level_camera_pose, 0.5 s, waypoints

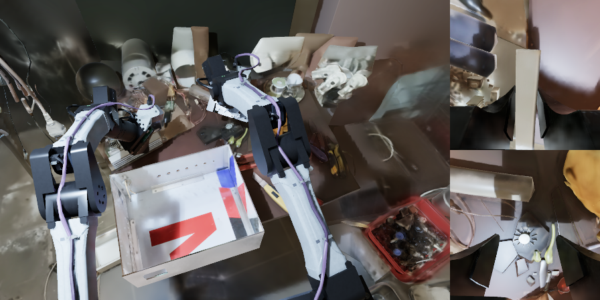R 24 728 639, 23 79 57, 93 0 -38, 86. L -257 757 528, 45 81 38, 60 4 -80, 28. Camera 797, 0 83 56, 100 0 0
R506682410523579557593500462086 L436689382545581538560504420028

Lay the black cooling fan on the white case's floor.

R504683410538570561584502446086 L436673380544580540561506421000
